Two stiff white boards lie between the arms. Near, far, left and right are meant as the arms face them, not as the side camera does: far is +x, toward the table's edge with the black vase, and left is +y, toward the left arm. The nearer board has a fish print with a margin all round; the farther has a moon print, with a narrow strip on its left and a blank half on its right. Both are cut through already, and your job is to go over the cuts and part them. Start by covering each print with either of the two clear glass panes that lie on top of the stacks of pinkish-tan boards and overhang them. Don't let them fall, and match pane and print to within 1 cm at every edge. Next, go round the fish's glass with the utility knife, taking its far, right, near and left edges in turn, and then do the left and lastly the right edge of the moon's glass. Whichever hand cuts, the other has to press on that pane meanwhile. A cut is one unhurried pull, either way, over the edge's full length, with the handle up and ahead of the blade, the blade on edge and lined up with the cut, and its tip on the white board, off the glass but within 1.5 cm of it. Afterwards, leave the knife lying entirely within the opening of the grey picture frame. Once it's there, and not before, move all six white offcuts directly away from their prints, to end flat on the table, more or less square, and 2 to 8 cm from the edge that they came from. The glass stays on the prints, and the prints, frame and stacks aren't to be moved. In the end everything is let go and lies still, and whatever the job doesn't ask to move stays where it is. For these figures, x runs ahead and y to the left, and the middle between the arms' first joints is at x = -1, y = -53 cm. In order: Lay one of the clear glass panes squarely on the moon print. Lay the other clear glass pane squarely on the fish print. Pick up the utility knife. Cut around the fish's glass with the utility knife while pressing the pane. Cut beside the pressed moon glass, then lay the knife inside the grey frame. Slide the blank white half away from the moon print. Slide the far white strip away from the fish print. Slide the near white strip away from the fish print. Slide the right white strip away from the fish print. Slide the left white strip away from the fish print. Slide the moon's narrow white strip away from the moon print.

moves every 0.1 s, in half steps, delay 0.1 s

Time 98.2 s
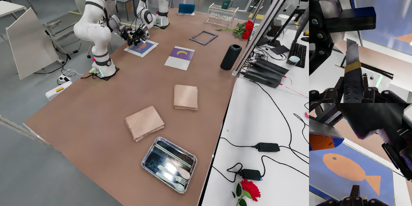C553 R453687584575540448469452418000e409563549 L437672564432540439573537443033e516545651

R506532524511492495500 L503494503
R506532524511492495500 L503494503
R506532524511492495500 L502494504
R506532524511492495500 L502496505
R506532524511492495500 L502498505
R506532524511492495500 L502500505
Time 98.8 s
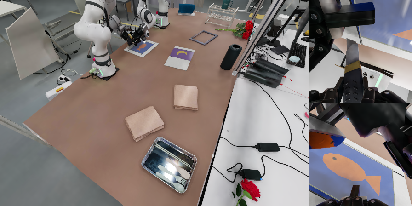C553 R453687584575540448469452418000e409563549 L438671564432540438573537443033e516545651

R506532524511492495500 L502502505
R506532524511492495500
R506532524511492495500
R506532524511492495500
